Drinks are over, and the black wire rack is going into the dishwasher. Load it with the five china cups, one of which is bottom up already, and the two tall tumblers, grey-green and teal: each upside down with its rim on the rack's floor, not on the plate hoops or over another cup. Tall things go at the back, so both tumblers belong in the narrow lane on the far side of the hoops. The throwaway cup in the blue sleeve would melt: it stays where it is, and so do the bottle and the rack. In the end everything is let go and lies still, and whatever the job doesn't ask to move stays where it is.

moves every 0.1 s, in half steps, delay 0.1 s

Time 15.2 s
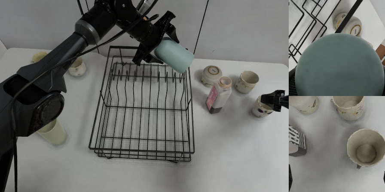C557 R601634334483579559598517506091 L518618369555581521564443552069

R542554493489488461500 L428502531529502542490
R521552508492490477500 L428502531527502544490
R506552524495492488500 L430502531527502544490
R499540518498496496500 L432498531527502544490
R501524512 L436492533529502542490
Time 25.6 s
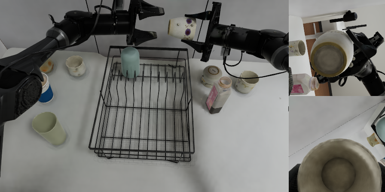C557 R533608383418520554488586450065 L514603382598513517515402486089

R484476505499502512490
R492478503501502510490
R496480502501502508490
R500482502500502506490
R500484502500502506490
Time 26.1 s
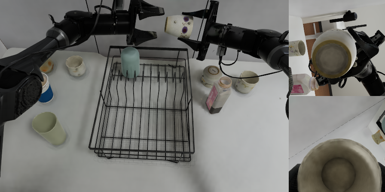C557 R531607384418519554485585449065 L514603382598513517515402486089

R498484500
R498484500
R498486498
R498490498
R500492498
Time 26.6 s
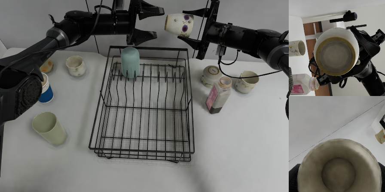C557 R531606384418517555483584449065 L514603382598513517515402486089

R500494498
R500494498
R500494498
R500496498
hold
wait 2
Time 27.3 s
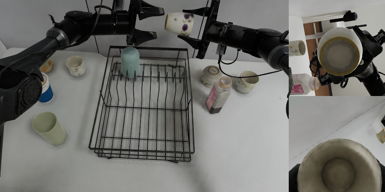C557 R531605384418516555483585450065 L515603382598513517515402486089

hold
L516500503
L531502506
L555504510
L573510515
L565514515
L553518514
L527516512
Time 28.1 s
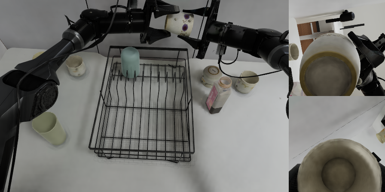C557 R531605384418516555483585450065 L527602382598511515514402485089

L511512511
L501510510
L499508510
L499508510
L497508510
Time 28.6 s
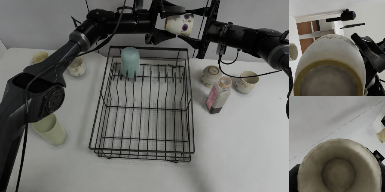C557 R531605384418516555483585450065 L529603383598512515514402485089

L499508508500498504462
L498506504500498504462
L498504502500498502476
L500498500500500500489
L500498500500500500489
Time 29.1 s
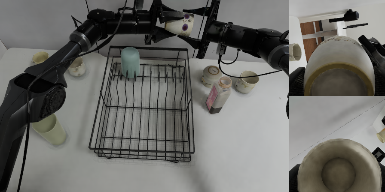C557 R531605384418516555483585450065 L529604383598514515516402486063

L500498500500500500489
R500502500500500500522
R500500500500500500522
R500502500500500500515
hold
L500496500
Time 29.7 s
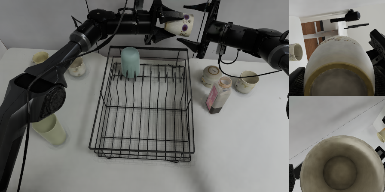C557 R531605384418516555483585450085 L529605383598514516517402486063

L500496500
L500494500
R515500491 L498496496502498506490
R531498482 L496498494503498512490
R546496470503498490500 L493504484502496524490
R562498467509498481500 L492506477501494534490
R566510467512494467500 L491512465501494544490
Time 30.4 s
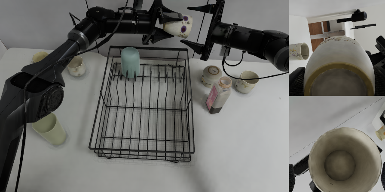C557 R536604380418517555485586451085 L527606382595524518527405486063

R562522469513492459500 L493518454502494548490
R560534471515490453500 L494524444502494550490
R562538473514490451500 L492528440502494550490
R564542475514490451500 L487530439502492550490
R568544475514490451500 L485532439502492548490
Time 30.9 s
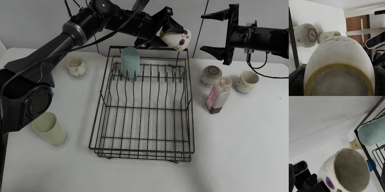C557 R548608375422535552514591461085 L525610372581555521558420486063

R568546475515490453500 L481534437504490548490
R568548477515490453500 L479534435506490550490
R570548477514490451500 L477534434506490550490
R571548479514490451500 L477534434508490550490
R575548480514492449500 L475536434508490550490
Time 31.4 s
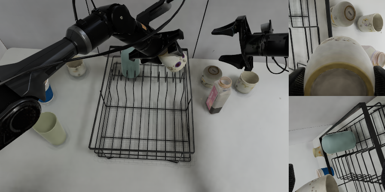C557 R559616369431552550544585473085 L522616358557578526582444488062

R577548482514494449500 L473538430508490550490
R579550482514494449500 L471540432508490550490
R579550482514494449500 L469538434508490550490
R579548482514492449500 L472536450509490545490
R579546482514492449500 L475534464509490543490
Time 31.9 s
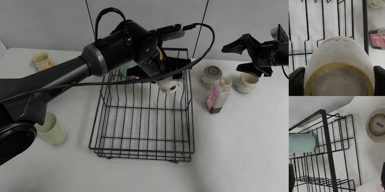C557 R570624365444565551568571484085 L519622345530590531595471490062

R579546484514492449500 L485542485504494532490
R579544484514492449500 L492552499500496524490
R579542484514492449500 L496540506499498514490
R579540484514490447500 L496522506501500508490
R579538486514490447500 L494506506
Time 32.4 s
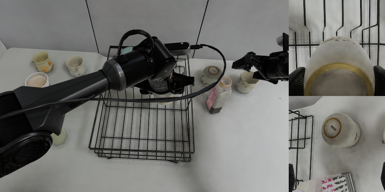C557 R584633360463576554589545498085 L517631341514594532599488493062

R577536488512490447500 L496498504
R572534491512490449500 L496498504
R564530493512492451500 L496498506
R550520496509494463500 L496498504
R540516503509496465500
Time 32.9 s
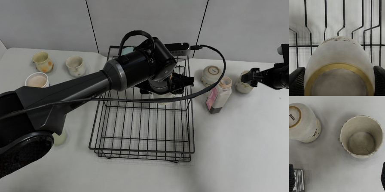C557 R593639358480580557598519508085 L517630342513593533599489492062

R535514507509494465500
R529510508508496473500
R519510511505498482500
R511510513503500492500
R507514516
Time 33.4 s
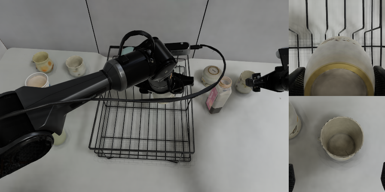C557 R598641359490579560599503512085 L517630342513593534599489492062

R507518518
R508522521
R510518521
R509512519
R511506515
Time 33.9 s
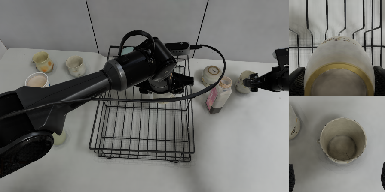C557 R597644360490579560599503513085 L517630342513593534599489492062

R511504511
R511504511
R511506509
R511504509
R509504507
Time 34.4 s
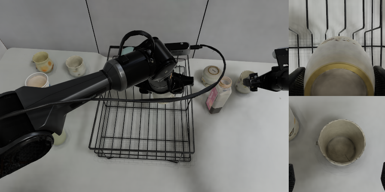C557 R598644361491579560599502512085 L517630342513593534599489492062

R504502506
hold
hold
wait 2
R499512508 L502516500496500504490
R499524518 L504534498492500507490
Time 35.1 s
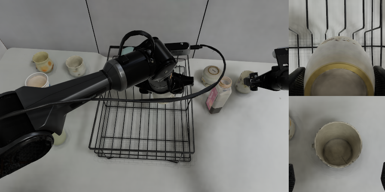C557 R599645362492579561599501512085 L517631342512593534599490492062

R496540532 L506560500489500511490
R495552540 L508578501487500513490
R496542532 L508566501489502509490
R496538530 L506568502491500509490
R498534530 L506570506490500507490
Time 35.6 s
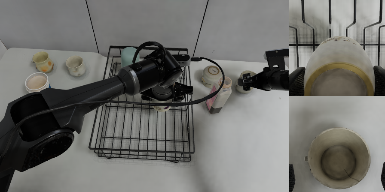C557 R598654368492579560599502511085 L517644342504596527600498493062

R498524524 L506552506492500505490
R497520518 L504542506494500502490
R499518518 L504534504494500502490
R499512512500500500466 L504528506
R500506506500500500466 L504526506496500500490
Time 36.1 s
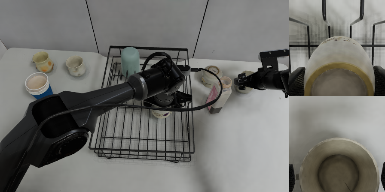C557 R597659372492579561599501511078 L518653342500597524600502493062

R498500502500500500479 L502516504
R500500500500500500488 L504508504
R500500500500500500489 L504500504498500498514
R500500500500500500489 L504498504498500498512
R500484500 L502500502498500498508
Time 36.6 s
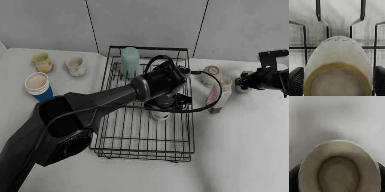C557 R597659373492579560599501511063 L519655343500597524600502493073

R500470500 L500506498
R494452500499502508490 L498488498500500498500
R488434499499502518490 L498470496502500496500
R476424502498506530490 L496442498505500490500
R466426503497508536490 L496418500507502483500
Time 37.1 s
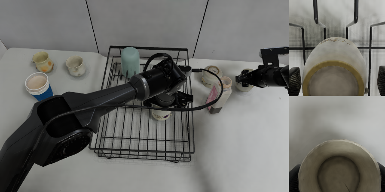C557 R595654373487580559599509510063 L519652342502597524600500493073

R474444500498508530490 L498430502505502484500
R470444498496508532490 L499436516502502474500
R462440499495508536490 L498442526497504464500
R448430504493512545490 L495440538495506454515
R440426504494512549490 L494434549496506450515
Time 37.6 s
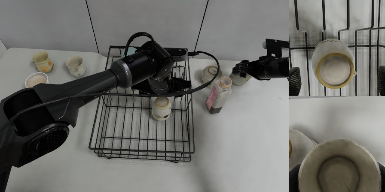C557 R588646374472578556595533502063 L517638346520595523598481492080

R434426505494512549490 L494432551498506448508
R430428505494512549490 L494432551498506448500
R424428508492510549490 L494434549498506450500
R423428510492510551490 L492434549500504450500
R420428508492508551490 L489436547500504450500
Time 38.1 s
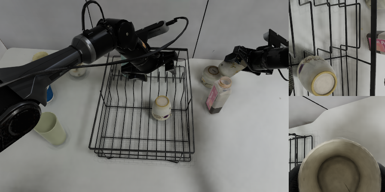C557 R576636376454570554579560489063 L515626357552583518585449491087

R420432508490508551490 L489436547502504448500
R422436508490508551490 L489436545502502448500
R423438510488508551490 L489438545502502448500
R423440510488508551490 L489442543502502450500
R422442508486506551490 L487448539500502450500
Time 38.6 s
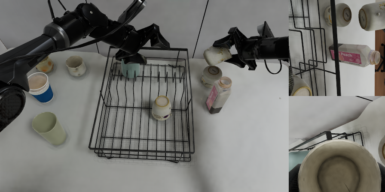C557 R563627378440559554558579479063 L512615366576562518564424490087

R422442508488506551490 L489456537500504450500
R424440506488506551490 L491458537500504450500
R424440506488506551490 L494460533500504450500
R426440506486506551490 L496460530500504450500
R428442503486504551490 L504464524503504454500
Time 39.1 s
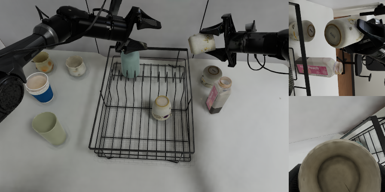C557 R549618381428543554529590468063 L510607375592534518536407490087

R434446501487504547490 L509472517503504462500
R448454498491502537490 L511480511502502472500
R456460497492500533490 L519486509503502484500
R464468495492500529490 L523490506501502492500
R467472494494500525490 L526494504
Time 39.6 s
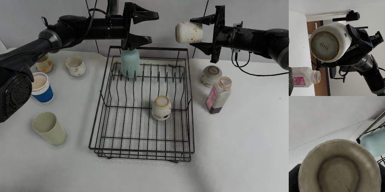C557 R538611383421527555503591459063 L511604379597514518516402490087

R471476494494500523490 L524496502
R475478494495500518490 L524498502
R477478494495500518490 L516500503
R480480496495500516490 L510500501
R480478496495500516490 L506500502
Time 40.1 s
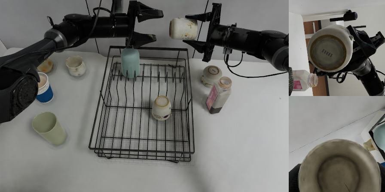C557 R534608383420521556493590456063 L514604380598513517515402489087

R484482495497500514490 L506500502
R490484495499500510490 L506500500
R496488496499498508490 L506500500
R498490496500498506490 L506500500
R498488496
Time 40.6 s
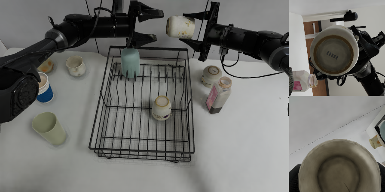C557 R532608383419519556489588454063 L514604380598513518515402490087

R498486494
R498486494
R498488494
R498490494
R500494496
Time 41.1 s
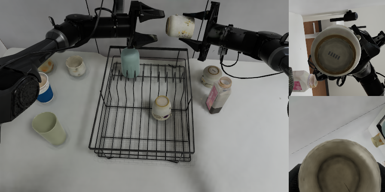C557 R531607383418517555488588454063 L515604380598513517515402490087

R500494498
R500496498
R500496498
hold
hold
hold
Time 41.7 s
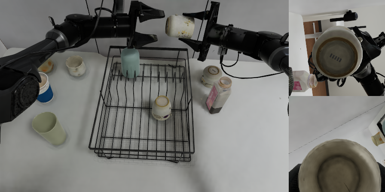C557 R531607383418517555488588455063 L515604380598513517515402490087

hold
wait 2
L514502503
L529502506
L551504508
L567506507
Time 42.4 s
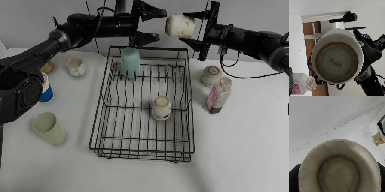C557 R531606383418517555488588455063 L519603381598512518514402490087

L563508507
L553512506
L528510504
L508508503
L500506502
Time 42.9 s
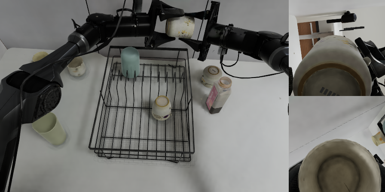C557 R531606383418517555488588455063 L529604381598512517514401490087

L498504502
L496504502
L496506502
L496506502502500502463
L498504500502500502463
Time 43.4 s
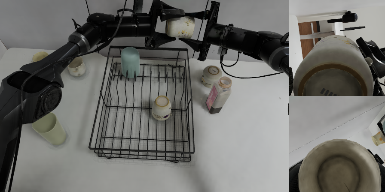C557 R531606383418517555488588455063 L529605382598513517514402490074

L498502500502500500476
L500498500502500500489
L500500500502500500489
L500498500502500500489
R502504500500500500522
R500502500500500500522
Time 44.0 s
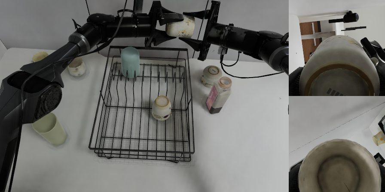C557 R531606383418516555488589455069 L529605382598513517515402489062

R500502500500500500514
R500504500
R500504500
R500504500
hold
R515500491 L488498499496498506490
R531498480 L476496500497498512490
R540498473501496490500 L457496493498496524490
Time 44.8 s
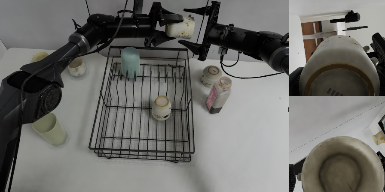C557 R532606381418516555487588455083 L528607381597516517518402491062

R548500472504492480500 L443490490500494532490
R542510477505488465500 L438496479501494540490
R537520481507486457500 L440506472499494544490
R533526487507484453513 L445514462499494546490
R533530489509482453513 L449520456500494548490
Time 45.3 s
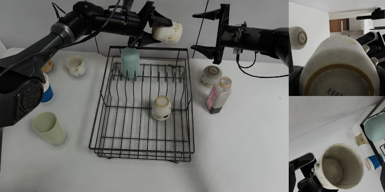C557 R540608377418531549510591459090 L517608376589542519544410492062

R535534491507484453507 L452522451500496548490
R538542493507484453500 L452522451500494548490
R540548495504484452500 L456524447500494548490
R540550495504484452500 L458524445500494548490
R542552497504484452500 L456526445502494548490
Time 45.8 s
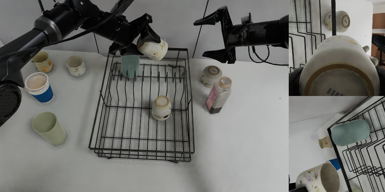C557 R545612374424550542539586467096 L507612367572567520569428495062

R542554499504484452500 L454526443502494548490
R540552499506482451500 L451528441502494548490
R540552499506482451500 L450528442502494548490
R538552499504482452500 L450528444502494548490
R536550501504480452500 L450528444502492548490
